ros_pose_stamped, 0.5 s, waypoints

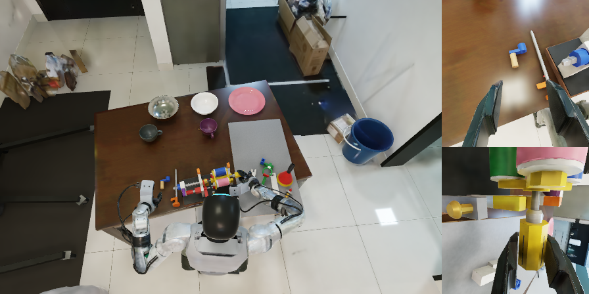R 350 -75 96, 68 56 -46, 48 14 87, 27. L 207 297 151, 79 -6 -62, -7 -100 1, 49. Camera -181 -16 1235, 51 3 -86, 7 -100 0
right_pose: {position: {x: 0.3503, y: -0.0751, z: 0.0962}, orientation: {x: 0.441, y: 0.734, z: 0.487, w: 0.174}}
right_gripper: {position: 0.0268}
left_pose: {position: {x: 0.2072, y: 0.2974, z: 0.1505}, orientation: {x: 0.898, y: -0.028, z: 0.438, w: 0.017}}
left_gripper: {position: 0.0492}

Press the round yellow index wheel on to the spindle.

right_pose: {position: {x: 0.3484, y: -0.0773, z: 0.0762}, orientation: {x: 0.440, y: 0.736, z: 0.483, w: 0.176}}
right_gripper: {position: 0.0158}
left_pose: {position: {x: 0.2075, y: 0.2974, z: 0.1499}, orientation: {x: 0.900, y: -0.026, z: 0.436, w: 0.013}}
left_gripper: {position: 0.0501}
